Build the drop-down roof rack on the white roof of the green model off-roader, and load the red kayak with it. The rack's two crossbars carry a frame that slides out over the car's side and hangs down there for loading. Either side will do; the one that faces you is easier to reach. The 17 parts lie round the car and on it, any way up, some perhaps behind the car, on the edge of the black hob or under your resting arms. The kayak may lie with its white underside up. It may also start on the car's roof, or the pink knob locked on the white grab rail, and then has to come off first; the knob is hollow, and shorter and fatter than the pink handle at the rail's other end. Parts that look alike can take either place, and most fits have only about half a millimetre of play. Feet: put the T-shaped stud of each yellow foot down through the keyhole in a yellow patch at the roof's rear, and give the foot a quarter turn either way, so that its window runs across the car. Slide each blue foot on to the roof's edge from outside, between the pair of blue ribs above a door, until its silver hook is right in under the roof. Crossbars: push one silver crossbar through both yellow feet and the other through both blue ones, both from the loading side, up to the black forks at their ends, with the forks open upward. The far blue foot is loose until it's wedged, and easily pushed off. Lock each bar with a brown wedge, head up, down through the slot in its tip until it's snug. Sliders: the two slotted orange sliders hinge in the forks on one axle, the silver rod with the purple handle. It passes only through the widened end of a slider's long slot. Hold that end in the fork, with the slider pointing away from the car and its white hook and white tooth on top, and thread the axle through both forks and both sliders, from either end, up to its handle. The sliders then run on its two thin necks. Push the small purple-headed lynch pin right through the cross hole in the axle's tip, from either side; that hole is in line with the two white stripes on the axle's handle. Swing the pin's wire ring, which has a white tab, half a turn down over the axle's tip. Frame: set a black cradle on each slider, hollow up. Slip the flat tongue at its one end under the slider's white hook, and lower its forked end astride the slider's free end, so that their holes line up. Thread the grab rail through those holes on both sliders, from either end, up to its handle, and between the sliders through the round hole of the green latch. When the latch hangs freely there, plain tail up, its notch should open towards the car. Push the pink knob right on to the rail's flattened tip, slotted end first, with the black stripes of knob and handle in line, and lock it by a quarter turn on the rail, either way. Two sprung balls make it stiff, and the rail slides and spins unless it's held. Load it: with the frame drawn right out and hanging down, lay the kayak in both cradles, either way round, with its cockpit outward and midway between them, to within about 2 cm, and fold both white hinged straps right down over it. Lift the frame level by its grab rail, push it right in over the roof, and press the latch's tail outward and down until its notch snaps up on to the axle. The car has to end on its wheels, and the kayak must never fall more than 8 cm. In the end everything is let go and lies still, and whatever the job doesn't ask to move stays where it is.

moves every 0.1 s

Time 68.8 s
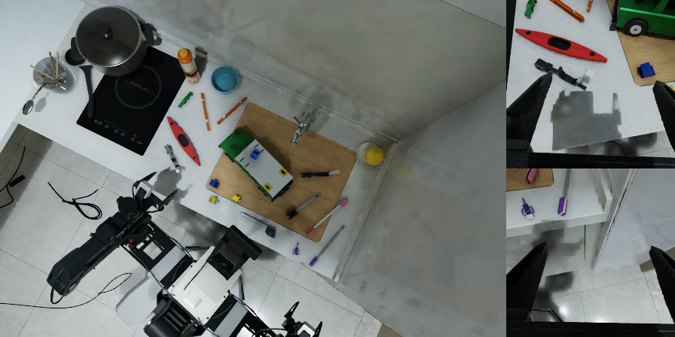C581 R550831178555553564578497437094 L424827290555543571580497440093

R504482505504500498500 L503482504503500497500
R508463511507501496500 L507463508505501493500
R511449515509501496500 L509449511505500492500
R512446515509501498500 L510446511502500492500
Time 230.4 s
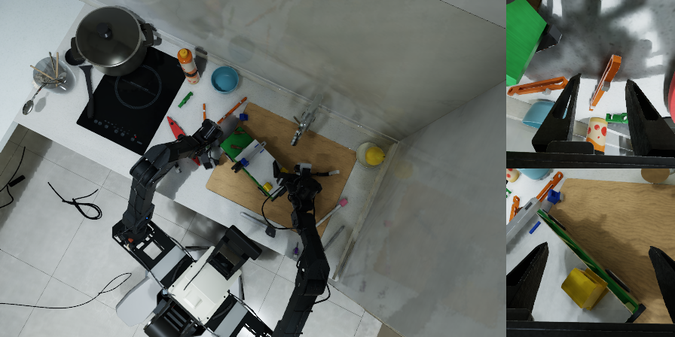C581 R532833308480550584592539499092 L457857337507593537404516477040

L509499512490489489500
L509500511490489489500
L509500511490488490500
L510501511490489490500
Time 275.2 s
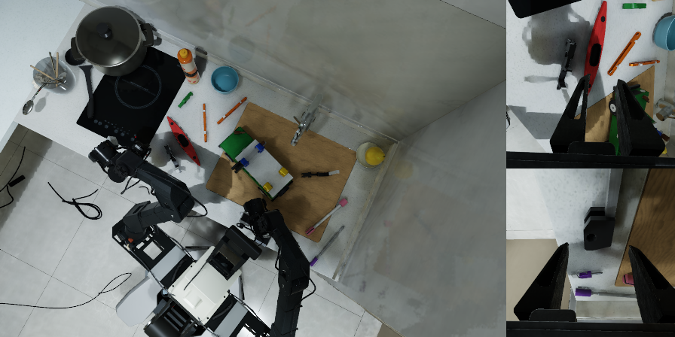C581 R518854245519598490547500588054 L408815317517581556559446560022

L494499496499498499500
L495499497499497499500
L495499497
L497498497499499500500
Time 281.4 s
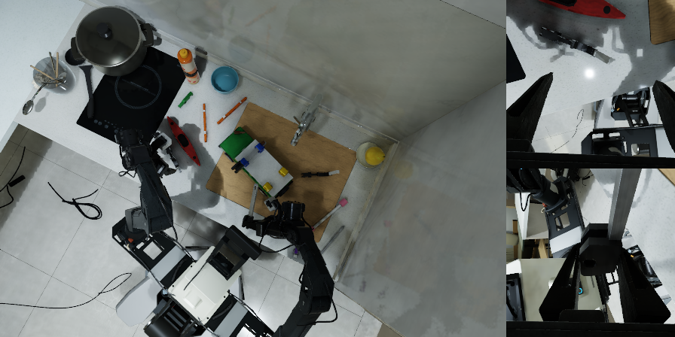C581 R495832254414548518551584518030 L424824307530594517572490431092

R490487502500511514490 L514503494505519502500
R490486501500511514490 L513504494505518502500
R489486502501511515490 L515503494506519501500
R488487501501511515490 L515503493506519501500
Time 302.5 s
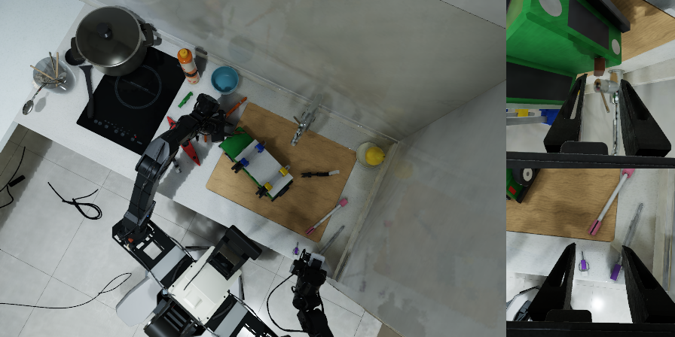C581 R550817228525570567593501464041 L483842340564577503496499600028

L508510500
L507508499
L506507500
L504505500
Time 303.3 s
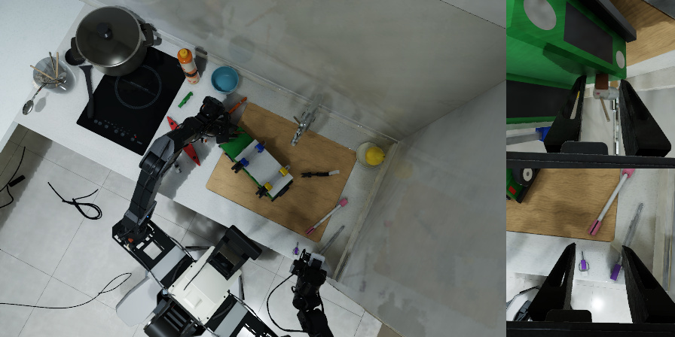C581 R550817228525570567593501464041 L486847339564577503496499600021

L502500501500500500472
L501499501501500500487
L501499501501500499490
L501500500500500499490
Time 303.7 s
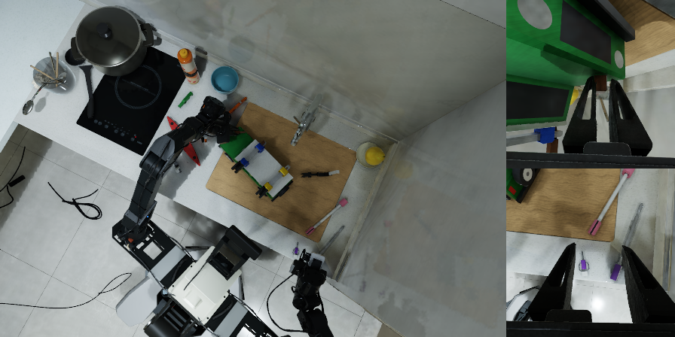C581 R550817228525570567593501464041 L487847340564577504496499600010

L500500500500500500490
hold
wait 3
R501503515501496502540 L499491499
R502507529501492505540 L497482499
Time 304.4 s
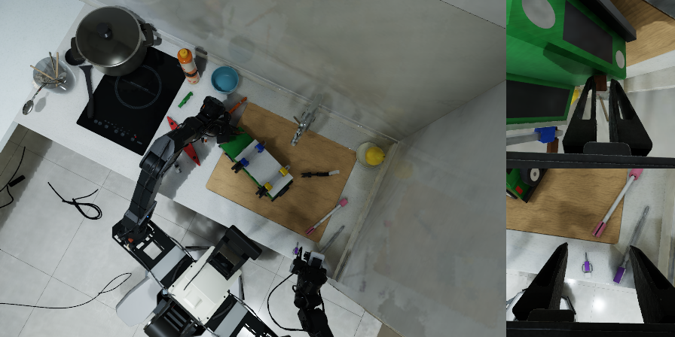C581 R549818230521570568595503468055 L486846339564577503495500600010

R505508530499494504538 L497479500
R506510531499494503519 L499476494505504500490
R504510535500492504507 L499475487507507502490
R505513538500492505500 L500472482507507503490
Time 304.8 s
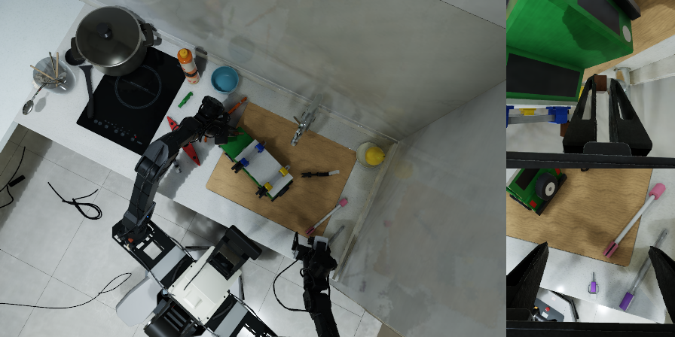C581 R551820244506570571598511481092 L485838336561579504501494600010

R504510525500495503500 L501479489505504501490
R504511525500496503500 L503483490505505501490
R502509532501492505500 L503486489507508503490
R505511539502491505500 L505485485508509504490
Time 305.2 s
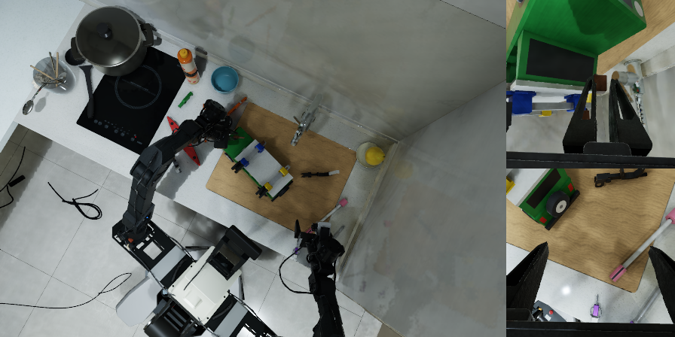C581 R551822255495568573598517491092 L486833332558581505511486599010

R504511525500495503500 L504487491506505502490
R504512525500496503500 L504488491505506501490
R502510531502493504500 L503490490507508503490
R505511539503492504500 L506488488508509504490
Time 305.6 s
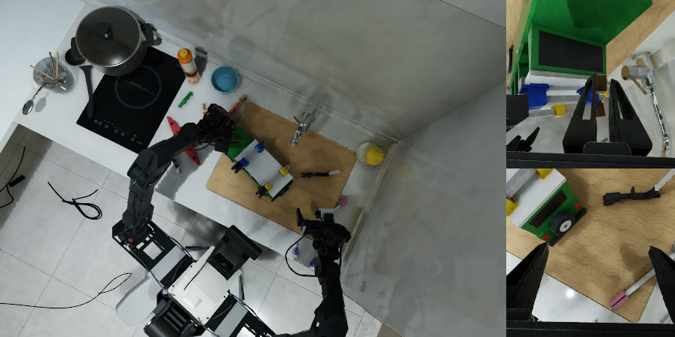C581 R553824267485565575598522501092 L488829328555583507521478595010

R503512525501495503500 L505490492505505502490
R503513525501495503500 L505490492504506501490
R502511531503492505500 L504491491507508503490
R505512539504492505500 L506489489508509503490
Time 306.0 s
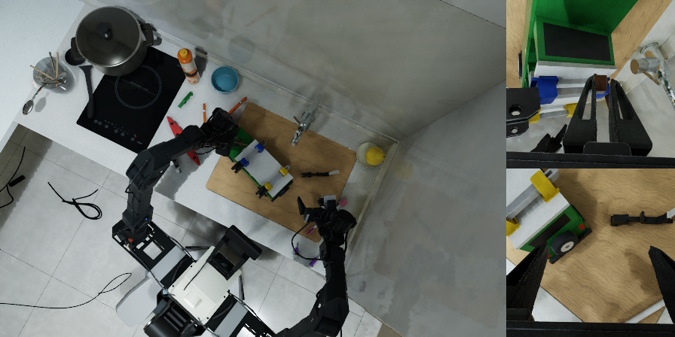C581 R553826278474560576596527512092 L489826324552585509531471591010

R504514525501495503500 L504492492504505502490
R503514525502495503500 L505492492505506503490
R502512531504493504500 L506492491508509505490
R504511531504494504500 L508492490507509503490
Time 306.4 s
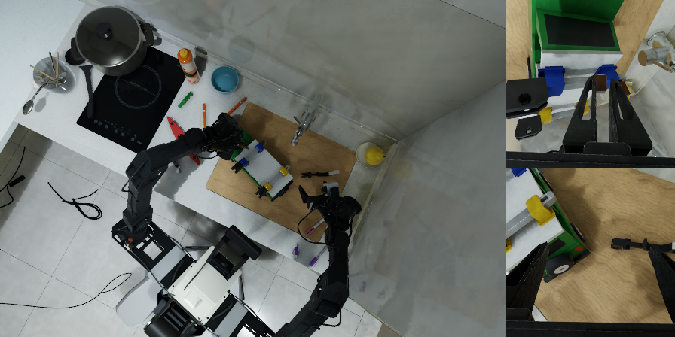C581 R554828287466555576593530520092 L491824322549586512540466585010

R502513516500497502500 L509492489508510504490
R501509505 L509491487511512506490
R500504501 L512490485511514505490
L512491485511514506490
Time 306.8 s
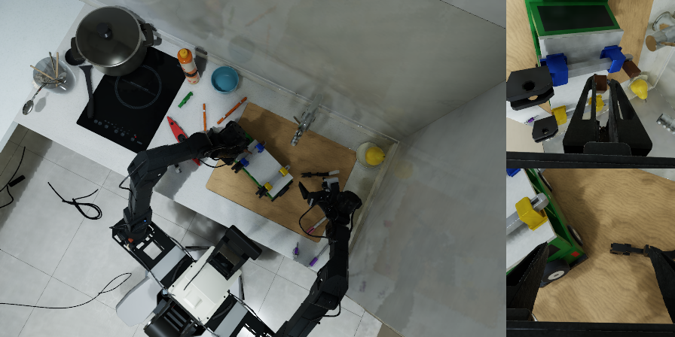C581 R554831291463554575592532523092 L495819317545588519557456570010

L512492486511514506490
L513492486511514506490
L513494487511513506490
L513494487511514506490
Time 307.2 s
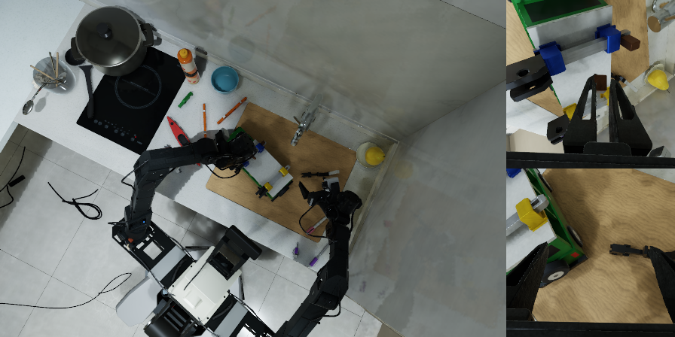C581 R554831291463554576592532523092 L499816313541587526572451549010

L513495488511514507490
L514495488511513507490
L514496488511513507490
L514498488511514507490
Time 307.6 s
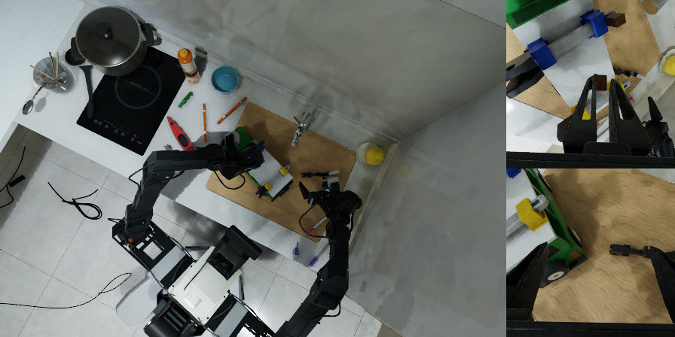C581 R555831291463554576592532523092 L503813309538586534584452526010

L514498489511514507490
L514498489511514507490
L515498489511514507490
L515499490511513507490
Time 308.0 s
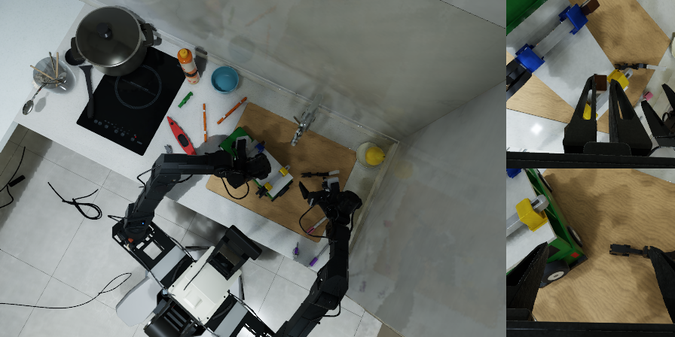C581 R555831291463554576592532523092 L508811306537583541591459502010

L515499491511513506490
L516500491511513506490
L516499492511513506490
L516499492511513506490
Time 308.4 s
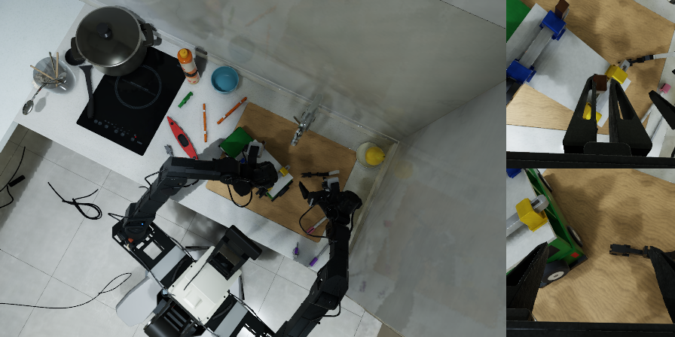C581 R555831291463554576592532523092 L513810303538580547593468480010

L516501492511512506490
L517502493511512506490
L517502494512513506490
L516502495512513506490
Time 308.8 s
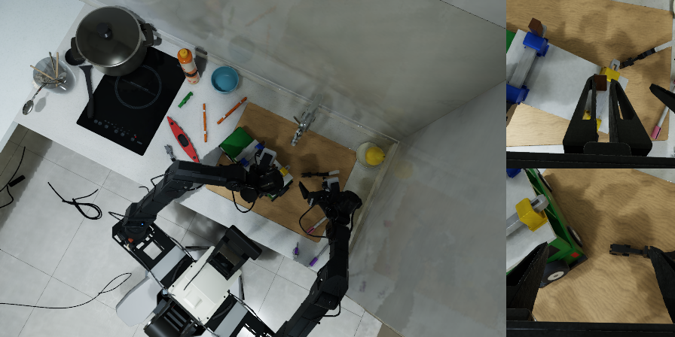C581 R555831291463554576592532523092 L520810301541574554588483456010

L516504495511512506490
L516505496511512506490
L517507498511513506490
L517509501512512507490
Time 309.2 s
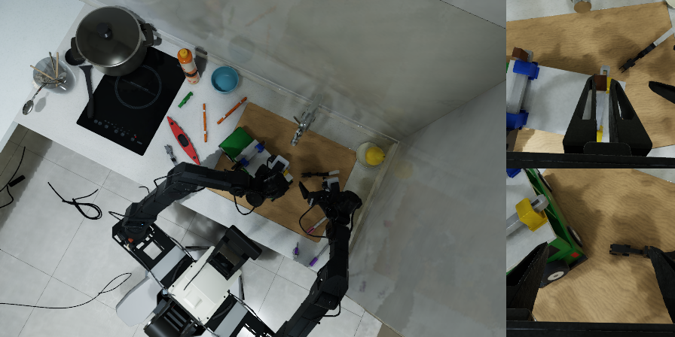C581 R555831291463554576592532523092 L526811300545568557579500438010

L516512504510510506490
L515514505508508504490
L512513505506507504490
L508510503504504503490
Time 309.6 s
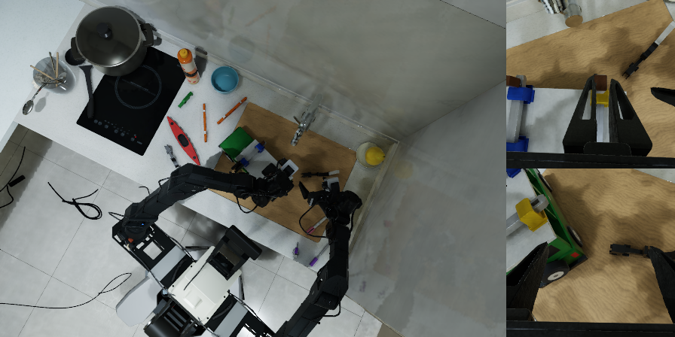C581 R555831291463554576592532523092 L532814302548565559570512430010

L504509503
L502510502
L501510502501501501490
L501509502
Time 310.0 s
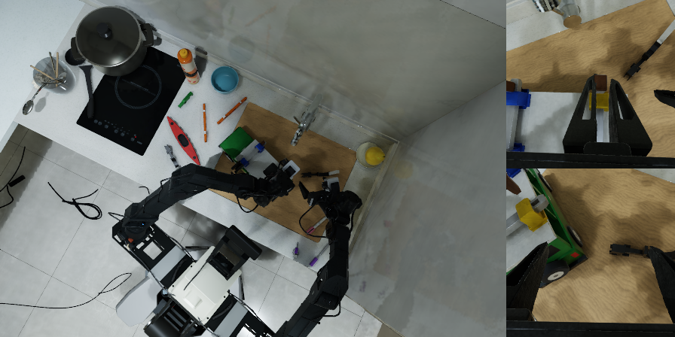C581 R555831291463554576592532523092 L533817302548564560569513429010

L501509502
L501509502501501501490
L501507502
L500504501
